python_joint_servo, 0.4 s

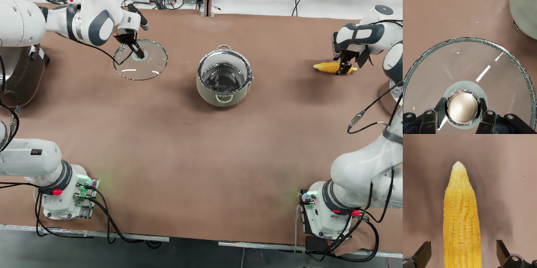R joints -17 40 5 -98 -4 138 -97, 656 -661 24, -1 3 -100, 100 -3 -1, 86. L joints 3 5 -27 -129 -5 147 30, 531 283 203, 15 -18 -97, -76 -65 0, 47. Camera -174 -28 1071, 37 2 -93, 7 -100 1
right.servo_j([-0.302, 0.705, 0.089, -1.712, -0.061, 2.417, -1.693])
right.gripper.move(0.086)
left.servo_j([0.051, 0.090, -0.474, -2.256, -0.095, 2.565, 0.520])
left.gripper.move(0.047)

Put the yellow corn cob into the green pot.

right.servo_j([-0.288, 0.724, 0.075, -1.713, -0.081, 2.451, -1.678])
left.servo_j([0.071, 0.262, -0.405, -2.394, -0.057, 2.874, 0.599])
left.gripper.move(0.007)
